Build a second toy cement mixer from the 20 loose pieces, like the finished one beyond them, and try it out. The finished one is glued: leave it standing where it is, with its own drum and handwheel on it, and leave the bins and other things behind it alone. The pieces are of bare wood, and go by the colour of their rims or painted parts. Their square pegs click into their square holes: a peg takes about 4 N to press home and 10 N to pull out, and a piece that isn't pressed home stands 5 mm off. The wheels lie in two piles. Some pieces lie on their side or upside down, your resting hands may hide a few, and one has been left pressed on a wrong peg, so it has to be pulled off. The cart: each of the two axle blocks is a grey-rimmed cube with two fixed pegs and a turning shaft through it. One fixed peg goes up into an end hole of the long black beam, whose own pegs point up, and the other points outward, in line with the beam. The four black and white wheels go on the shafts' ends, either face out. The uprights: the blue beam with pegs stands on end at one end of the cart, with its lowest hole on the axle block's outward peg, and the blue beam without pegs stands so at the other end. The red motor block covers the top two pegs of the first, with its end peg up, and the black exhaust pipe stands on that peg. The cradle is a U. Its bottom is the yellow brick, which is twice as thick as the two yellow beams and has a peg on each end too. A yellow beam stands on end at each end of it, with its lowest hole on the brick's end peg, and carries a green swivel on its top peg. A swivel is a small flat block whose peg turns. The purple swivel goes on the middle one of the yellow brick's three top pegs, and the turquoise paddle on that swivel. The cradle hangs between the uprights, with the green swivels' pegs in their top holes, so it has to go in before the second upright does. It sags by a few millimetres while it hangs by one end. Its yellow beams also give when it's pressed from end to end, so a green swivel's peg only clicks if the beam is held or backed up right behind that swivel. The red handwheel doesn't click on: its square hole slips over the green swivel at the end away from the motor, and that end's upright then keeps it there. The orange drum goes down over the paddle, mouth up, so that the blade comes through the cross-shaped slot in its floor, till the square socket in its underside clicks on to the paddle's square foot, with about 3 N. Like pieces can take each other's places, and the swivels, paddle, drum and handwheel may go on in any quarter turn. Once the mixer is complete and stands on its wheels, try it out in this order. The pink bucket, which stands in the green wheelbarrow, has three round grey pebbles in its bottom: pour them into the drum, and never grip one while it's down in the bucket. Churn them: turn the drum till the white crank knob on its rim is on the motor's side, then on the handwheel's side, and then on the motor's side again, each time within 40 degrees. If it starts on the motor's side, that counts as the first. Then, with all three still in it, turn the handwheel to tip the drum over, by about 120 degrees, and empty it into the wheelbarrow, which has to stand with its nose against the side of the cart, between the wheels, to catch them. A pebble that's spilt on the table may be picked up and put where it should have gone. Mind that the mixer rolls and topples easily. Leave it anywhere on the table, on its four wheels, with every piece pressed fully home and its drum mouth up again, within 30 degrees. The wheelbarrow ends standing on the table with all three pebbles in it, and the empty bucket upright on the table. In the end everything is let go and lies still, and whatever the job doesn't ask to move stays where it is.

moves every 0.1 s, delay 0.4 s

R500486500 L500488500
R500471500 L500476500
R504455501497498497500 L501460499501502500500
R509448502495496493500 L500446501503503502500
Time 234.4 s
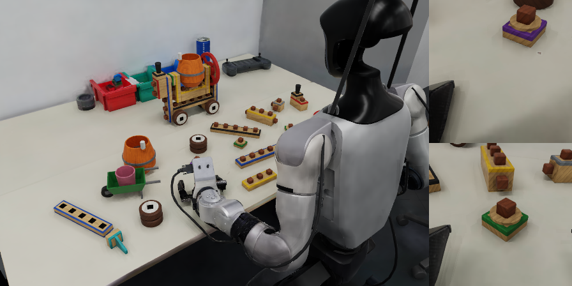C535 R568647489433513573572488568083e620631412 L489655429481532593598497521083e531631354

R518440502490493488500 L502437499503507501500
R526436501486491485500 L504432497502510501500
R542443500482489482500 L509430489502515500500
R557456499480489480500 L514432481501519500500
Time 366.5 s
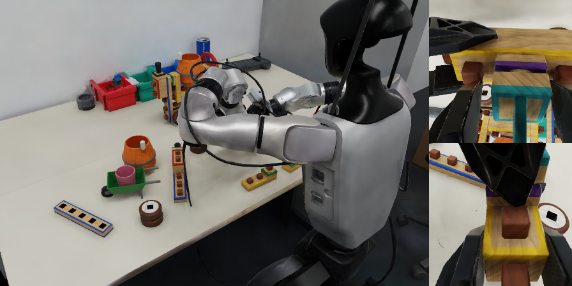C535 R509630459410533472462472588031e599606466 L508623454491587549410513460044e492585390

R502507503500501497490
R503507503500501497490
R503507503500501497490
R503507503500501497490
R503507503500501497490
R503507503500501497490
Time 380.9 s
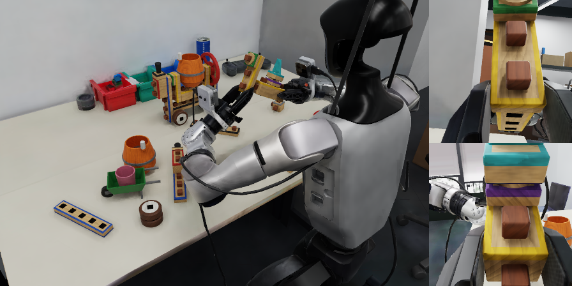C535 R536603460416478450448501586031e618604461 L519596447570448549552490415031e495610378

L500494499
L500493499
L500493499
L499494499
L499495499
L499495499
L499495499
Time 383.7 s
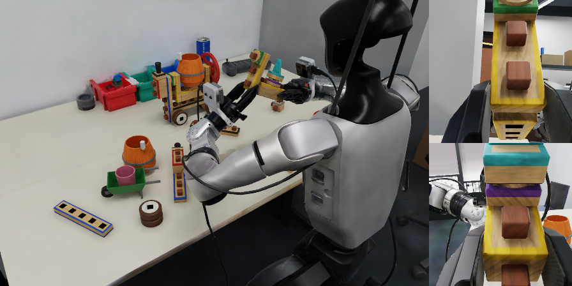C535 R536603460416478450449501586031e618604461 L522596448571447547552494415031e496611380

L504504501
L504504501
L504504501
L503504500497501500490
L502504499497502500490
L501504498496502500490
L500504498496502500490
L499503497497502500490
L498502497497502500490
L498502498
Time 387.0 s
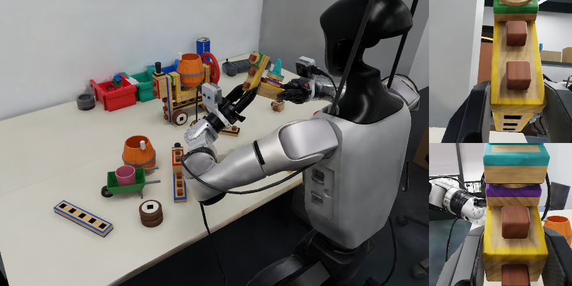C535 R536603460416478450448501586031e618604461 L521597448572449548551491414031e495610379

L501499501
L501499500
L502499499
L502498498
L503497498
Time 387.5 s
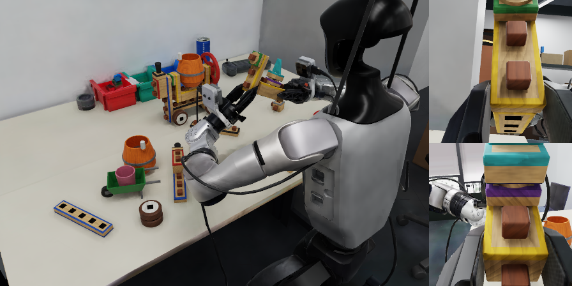C535 R536603460416478450448501586031e618604461 L521597448571448548552491415031e495611379

L503496499e502505499
L502497500e503505500
L501498501
L501498501
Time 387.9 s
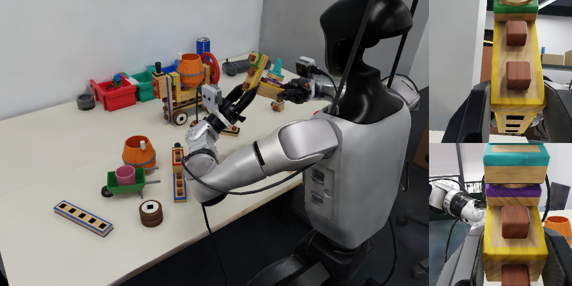C535 R536603460416478450448501586031e618604461 L521597448570448548552492415031e496611379

hold
L502498500
L502498500
L502498500
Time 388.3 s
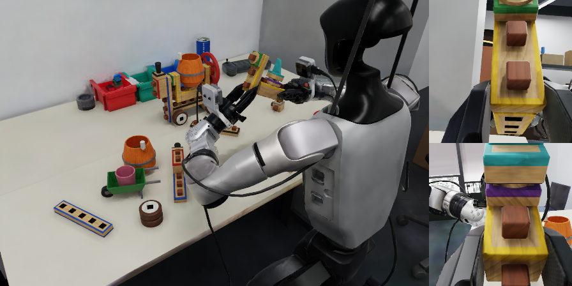C535 R536603460416478450448501586031e618604461 L521597448570448548552492415031e496612379

L502498500
L502498500
L502498500
L502498500
L502498500
L502499500
L501499500
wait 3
L498499499
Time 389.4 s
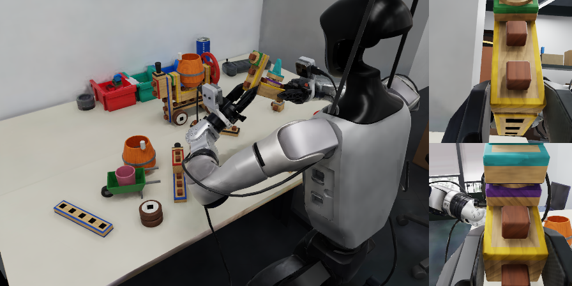C535 R536603460416478450448501586031e618604461 L522596448571448547551493415031e496612379

L498498498
L499498498
L499499498
L499499499
L499498500
L498499501
L497499501
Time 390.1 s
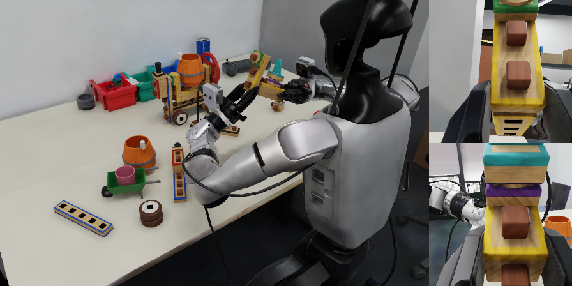C535 R536603460417478449448501585031e618604461 L522596448571448547551493414031e496612379

L497500500
L497501500
L498501499
L499500498
L499499499
hold
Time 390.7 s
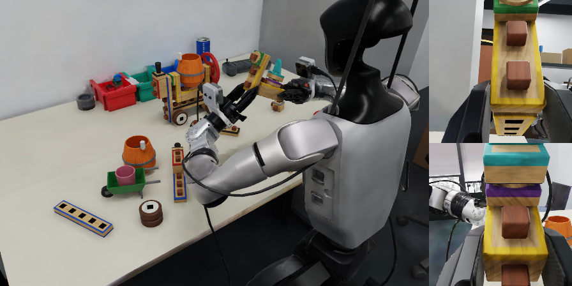C535 R536603460417478450448501585031e618604461 L522596448572448547551493414031e496612379

hold
hold
hold
hold
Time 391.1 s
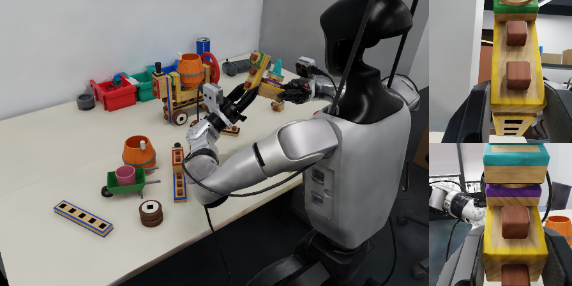C535 R536603460417478449448501585031e618604461 L522596448571448547551493414031e496612379

L500501501
L502502502
L502502502
L502502502
L501502501
L501502501
L501502501
hold
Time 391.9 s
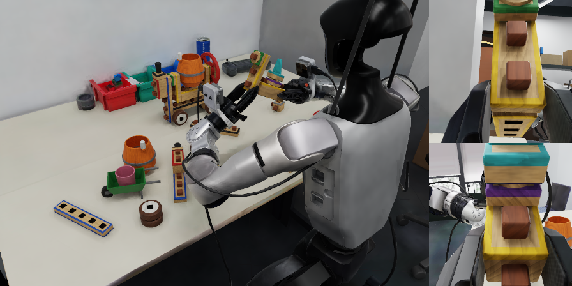C535 R536603460417477450448501585031e618604461 L522596448571447547551493414031e496613379

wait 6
R499499499501500501490 L502502501
R499497498501499502490 L505504502499501500490
R499495497 L506505502
R499494496500498503490 L508507502498502500490
R499494496 L507506502
R499495496 L506505501
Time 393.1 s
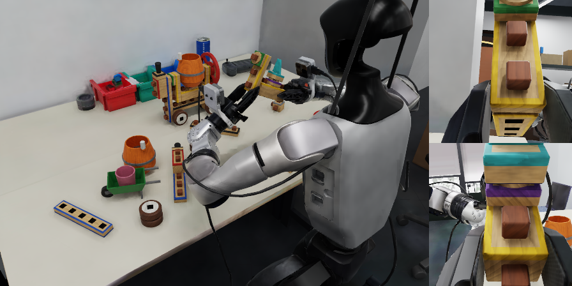C535 R536603460417478449448501585031e618604461 L523597448571447547551493414031e497613380

R499495497 L504504500
R499494497 L504504500
R499494497 L504504500
R499494497 L504504500
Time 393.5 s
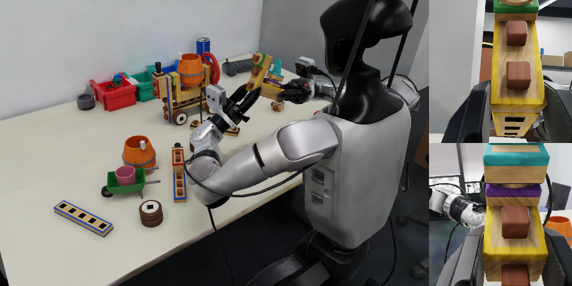C535 R536603460417478450448501585031e618604461 L523597449570447547552492415031e497614380

R499494497 L504504500
R499494497 L504504500
R499494496 L504504500
R499495497 L504504500
R500498499500500501490 L502501500499501501490
R501501501500501500490 L500499500500500501490
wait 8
R500500500500500499515
R500500500500500499515
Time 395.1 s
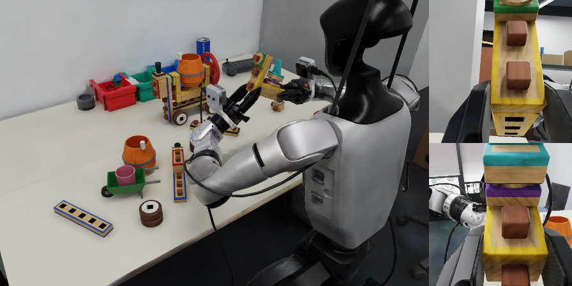C535 R536603460417477450448501586031e618604461 L524597449571447547552493415031e497614380

R500500500500500500513
R500502500
R500502500
R499503501
R499503501
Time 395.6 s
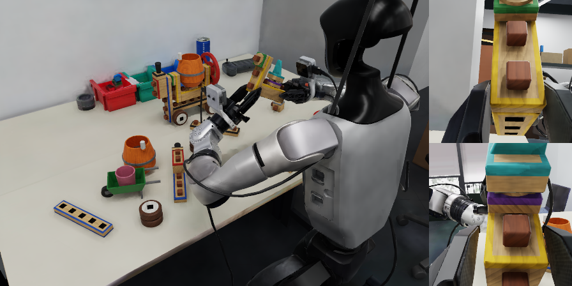C535 R536602460417477450448500586044e618604461 L524598449571448547551492414031e497613380

R499504500
R499503501
R499503500
R500503500
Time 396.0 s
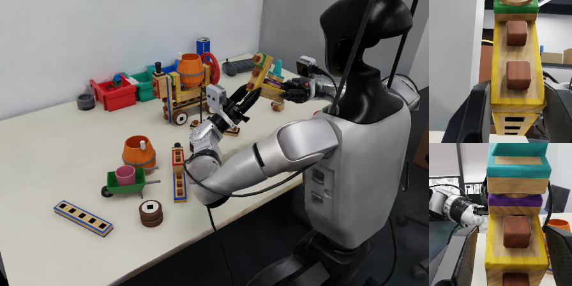C535 R536602460417477450448500586045e618604461 L524598449571448547551493415031e497613380

R500503500
R500503500
R499503500
R499504500
R500503501
R500503500
R500503500
R499503501
R499503501
R499503501
R499503501
R499503500
R500502500
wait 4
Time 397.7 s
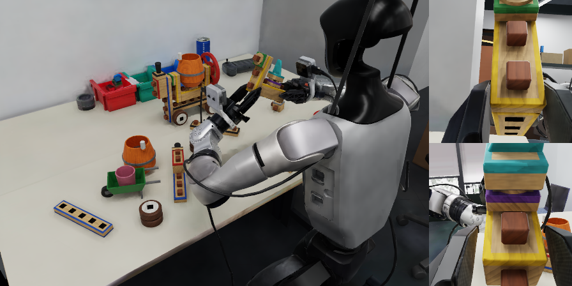C535 R536602460417477450448501586045e618604461 L524598449571448547551493415031e497614380

R509504506
R518506511
R530510519501500499500
R537511523502500498500
R538529516509498490500
R537545506516496483500
R535559497521494477500
R535566493522494474500
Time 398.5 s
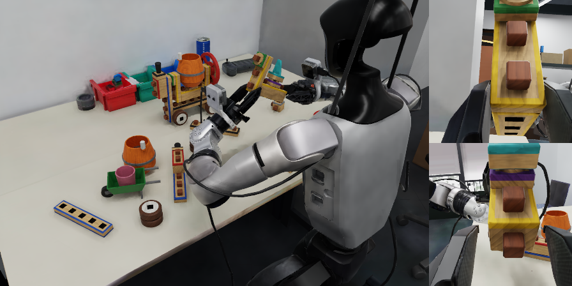C535 R545606465416479449448502585045e621603460 L524598449571448547551493415031e497614380

R535566493522494474500
R535565494522494474500
R530556495518495478500
R527549496515495481500
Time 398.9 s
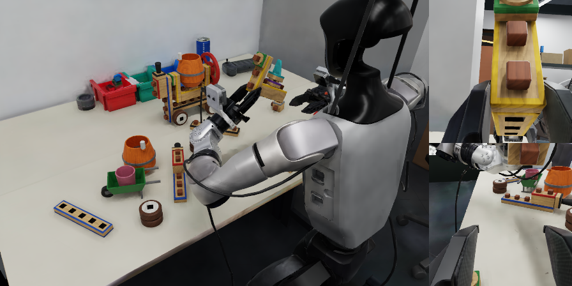C535 R556622465417508444444497583045e624601458 L524598449571448547551493415031e497614380

R518530497509497488500
R511516499505499493500
R506506499501500497500
R504504499
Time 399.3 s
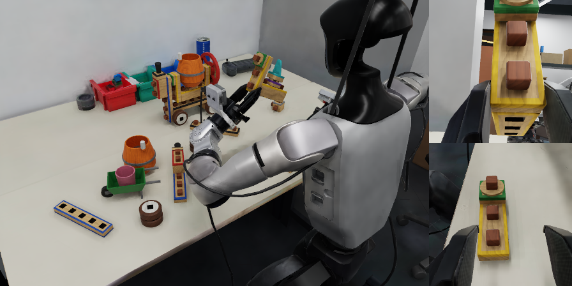C535 R565641462428541444437494577045e626599457 L524598449571448547551493415031e497614380

R504504499
R504504499
R503503498
R503503498
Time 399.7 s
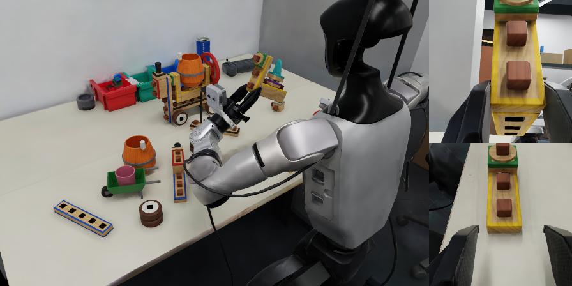C535 R567644462430547446436493576045e626599457 L524598449571448547551493415031e497614380

R503503498
R503503498
R503503498
R503503498
R503503498
R504504498
R503503499
R502502500
R502501500
R502501500
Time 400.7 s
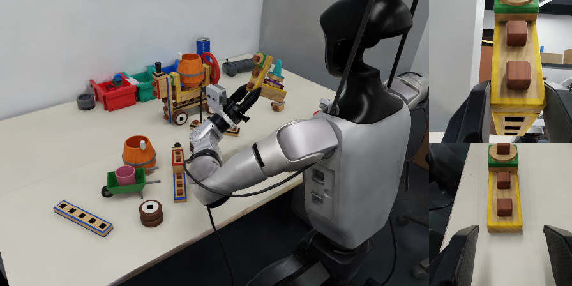C535 R567645462431547445436493576045e626599457 L524598449571448547551493415031e497614380

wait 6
R495509496
R490517492501499499500
R486521489
R486519489
R487515490
R487513490
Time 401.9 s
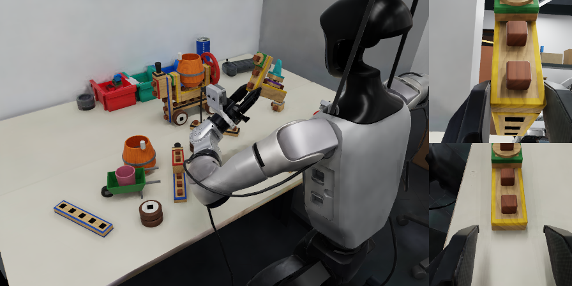C535 R567647461431547445436494576045e626600456 L524598449571448547551493415031e497614380

R491507493
R495503496
R498501498
R498501498
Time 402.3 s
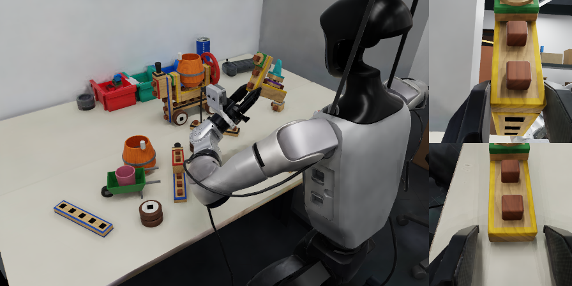C535 R563653458432549445435494576045e624604457 L524598449571448547551493415031e497614380

R498501498
R498501498
R498501499
hold
hold
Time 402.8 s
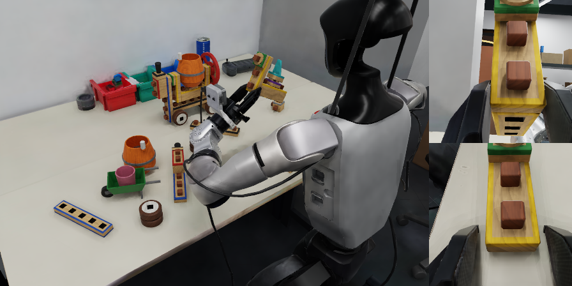C535 R561654457432548445435494576045e624605457 L524598449571448547551493415031e497614380

hold
hold
R501501499500500499460
R501501500500500499460
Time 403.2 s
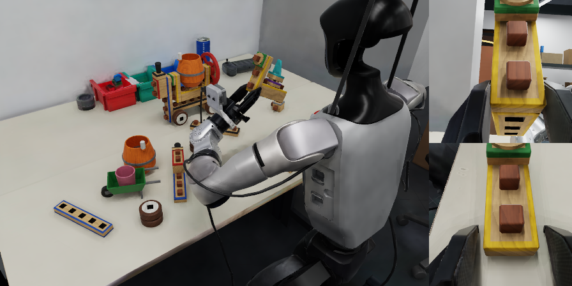C535 R561654457432548445435494576045e624605457 L524598449571448547551493415031e497614380

R500500501500501499468
R501501501500501499470
R501501501500501499470
R501500502500501500470
hold
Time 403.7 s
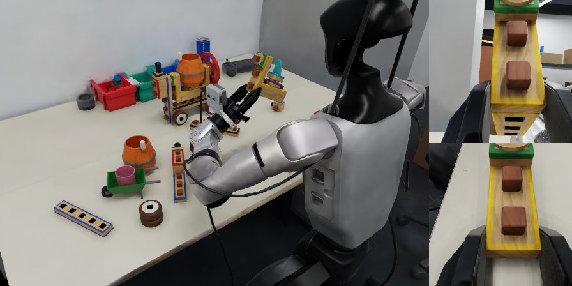C535 R561654456432548444434494575031e624605457 L524598449571448547551493415031e497614380

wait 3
R500487501 L497500503498499497490
R499474502499501500490 L495500507496498494490
R491466509490506504490 L491500511493497491490
R480462516482510511490 L490500513492497489490
R475463525475515514490 L487501516491496487490
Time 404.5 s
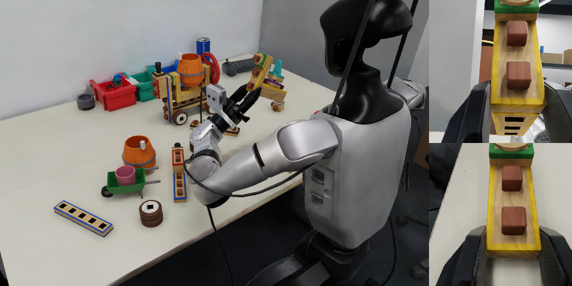C535 R561654456432549445435494576031e624605457 L523598449571448547552493415031e497614380

R474463531472518514490 L486500518490496486490
R473462534470519515490 L484500520489495485490
R474462534469519516490 L484499520489495484490e506509503
R475461535470519516490 L483498521489495484490e508512504
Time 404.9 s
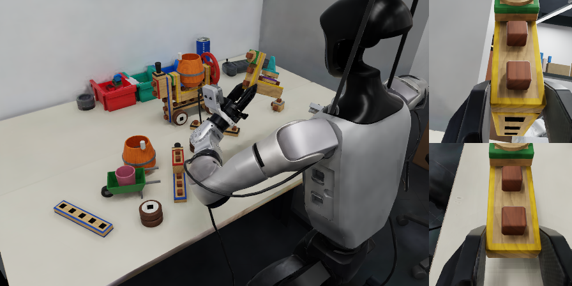C535 R558644461424536446443505582031e623603458 L520598453562444555553479418031e497614381

R475461535470519516490 L482498520489495484490
R475460535470519516490 L482498520489495485490
R474461535470519516490 L483499520489495484490
R475460537470519516490 L484499520489495483490
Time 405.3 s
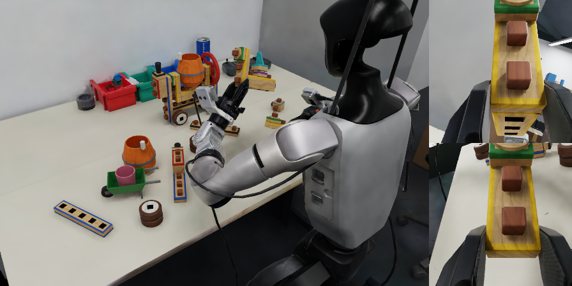C535 R550636472411509456459526587031e619608459 L516598459549441564553461424031e498616382

R475460536470519516490 L484498520489495483490e510511508
R476459536470519516490e490517494 L484501520489495483490e513514509
R476458535471519517490e488521492 L484503519490495485490
R478457534472518517490 L483511519490495487490
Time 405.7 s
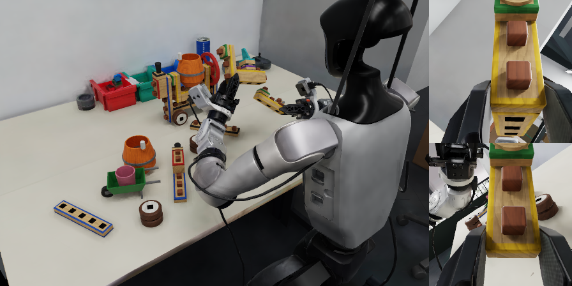C535 R543627483404483479473552581031e616611459 L511598466533443576548441435031e500619384

R480457535474518516490 L486515518490496486490
R482463527478515514490 L488515516492497487490e514510512
R485467521482512512490 L490515514492497489490e515511511
R488475510491508507490 L492512512494498492490
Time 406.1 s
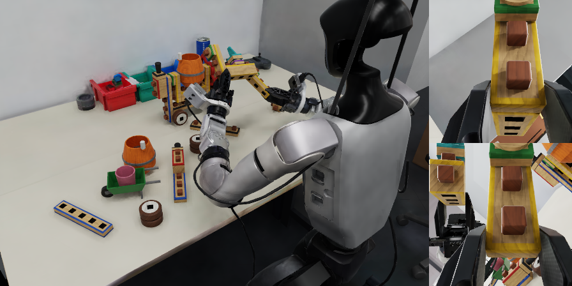C535 R535619495406467512481576562031e611617457 L505600472516449585539424447031e504622387

R487481499497504505490 L492512510494498495490
R491484496502501503490e487507495 L498506506497499497490
R494486496503500503490e490505496 L503500503e505503504
R498487498503499503490 L505496501
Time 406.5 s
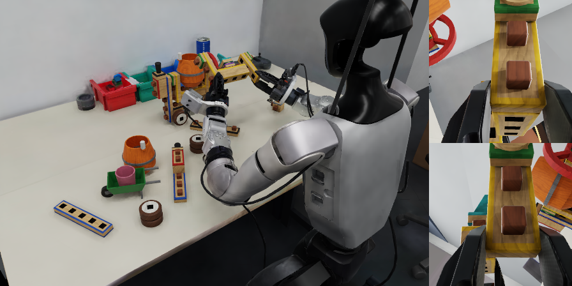C535 R528612503415463537480588543031e605624453 L501605478503457590527414457031e508625390

R500489500503500502490 L505496500
R499490498502500502490 L505498500
R499488498503500502490 L506498501
R499488498503500503490 L506498501
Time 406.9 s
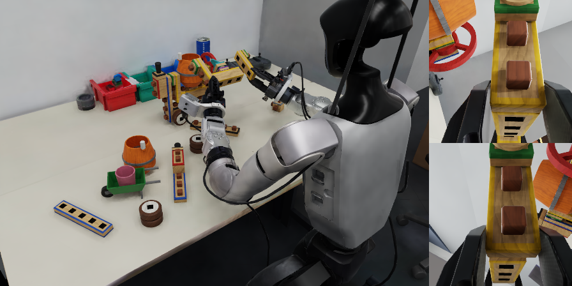C535 R526610503417462541479589540031e601627451 L498608480498461592523410462031e509626391

R499489497503499503490 L506498501
R499489497502499503490 L507497501
R499489497502499503490 L507497501
R499488497503499503490 L506497500
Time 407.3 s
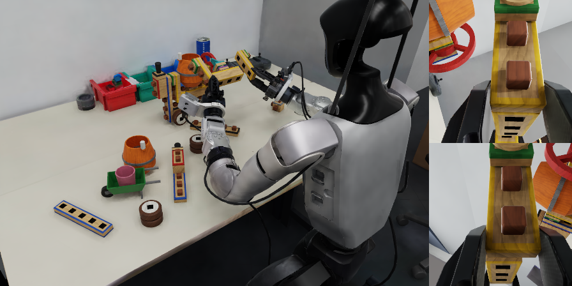C535 R526611503417463541480589540031e601627451 L498608479498461592523410462031e510626392

R499488498503500503490 L506497500
R499488498503500503490 L506497500
R499488498502500503490 L505498500
R499489497502499503490 L505498500
R499488497503499503490 L504499501
R499489497503499503490 L504499501
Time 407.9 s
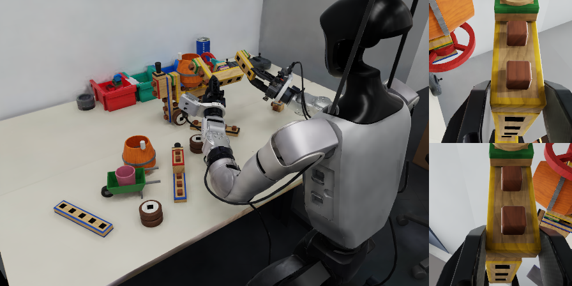C535 R526611503417463541481589540031e601627451 L498608480498460592524411462031e510626392

R499489497503499503490 L504499500
R499488498502499503490 L504499500
R499488497502499503490 L504499501
R499488497503500503490 L504499501
R499488498503500503490 L503499500
R499488498503500503490 L503499500
R499489497502499503490 L503499500
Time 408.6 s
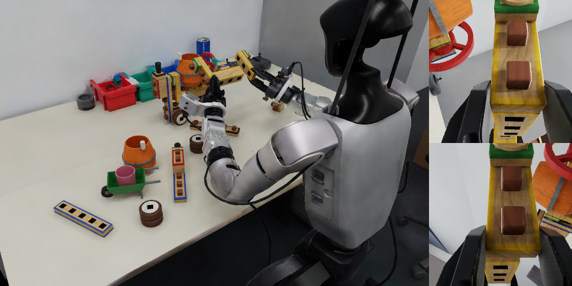C535 R526611503416463541480589540031e601627451 L499608480499460592524411462031e510626392

R499489497502499503490 L503499500
R499489497502499503490 L503499500
R499489497503499503490 L503499500
R499489498503499503490 L502499500
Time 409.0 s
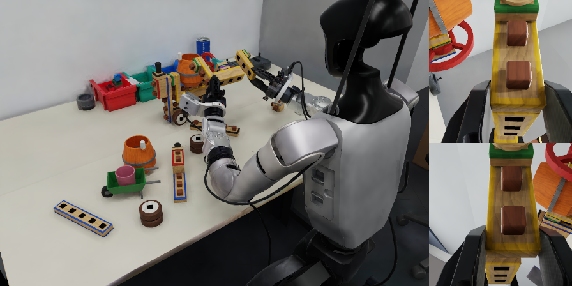C535 R526610503417463541480589541031e601627451 L499608480499460592524411462031e510626392

R499490498502500502490
R499491498
R499491498
R499492498
R499493499
R499493499
